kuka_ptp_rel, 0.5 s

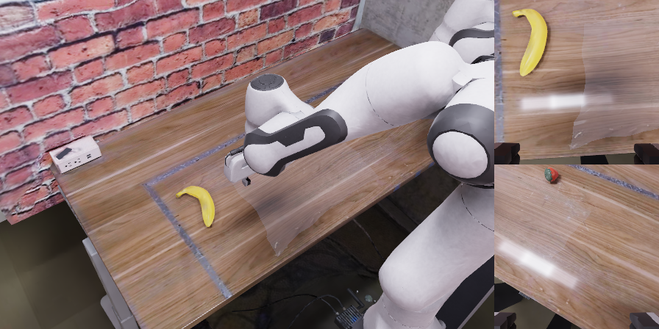R joints 10 -31 -9 -159 4 140 18, 387 -226 288, 18 12 -98, 45 -89 -3, 78. L joints 2 -10 7 -148 1 139 58, 431 315 227, 2 -1 -100, -8 -100 0, 78. Camera -137 799 1046, 54 -42 -73, -61 -79 0

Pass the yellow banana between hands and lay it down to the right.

R: PTP_REL {A1 7.22, A2 5.67, A3 -5.88, A4 2.54, A5 6.75, A6 5.72, A7 -14.90}
L: PTP_REL {A1 1.23, A2 11.89, A3 1.05, A4 8.04, A5 -2.80, A6 3.81, A7 6.53}
